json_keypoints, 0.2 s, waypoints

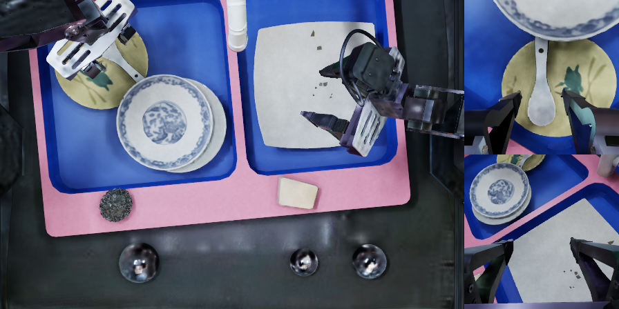R 83 -133 163, 22 70 -68, 89 -43 -16, 63. L 166 197 64, 0 0 -100, -72 69 0, 47. Camera -2 0 859, -1 -1 -100, 0 -100 1
{"right": {"points": [57.5, -217.3, 244.9, 46.6, -115.6, 169.6, 120.2, -151.2, 156.4]}, "left": {"points": [166.3, 196.7, 184.5, 142.0, 220.5, 64.6, 190.6, 174.1, 64.4]}}

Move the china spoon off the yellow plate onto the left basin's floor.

{"right": {"points": [57.5, -217.2, 244.8, 46.5, -115.5, 169.6, 120.1, -151.1, 156.3]}, "left": {"points": [168.6, 196.0, 162.0, 144.0, 219.6, 42.2, 192.6, 173.4, 41.9]}}
